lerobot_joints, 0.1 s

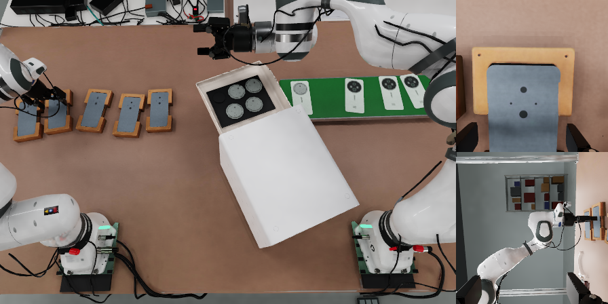R joints 2 35 46 -94 95 137 -43, 524 111 399, -2 100 0, 0 0 -100, 89. L joints 13 26 10 -122 -9 147 19, 519 756 41, -1 -2 -100, 19 -98 2, 89. Camera -76 3 1047, 35 2 -94, -1 -100 -2
{"right_j1.pos": 2.0, "right_j2.pos": 35.2, "right_j3.pos": 46.4, "right_j4.pos": -94.5, "right_j5.pos": 94.9, "right_j6.pos": 137.1, "right_j7.pos": -42.8, "right_grip.pos": 99, "left_j1.pos": 12.7, "left_j2.pos": 26.0, "left_j3.pos": 9.9, "left_j4.pos": -122.4, "left_j5.pos": -8.6, "left_j6.pos": 147.2, "left_j7.pos": 18.6, "left_grip.pos": 100}

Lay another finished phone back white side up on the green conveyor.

{"right_j1.pos": 2.0, "right_j2.pos": 35.2, "right_j3.pos": 46.4, "right_j4.pos": -94.5, "right_j5.pos": 94.9, "right_j6.pos": 137.1, "right_j7.pos": -42.8, "right_grip.pos": 100, "left_j1.pos": 11.8, "left_j2.pos": 25.2, "left_j3.pos": 10.5, "left_j4.pos": -125.5, "left_j5.pos": -7.5, "left_j6.pos": 150.4, "left_j7.pos": 17.9, "left_grip.pos": 100}
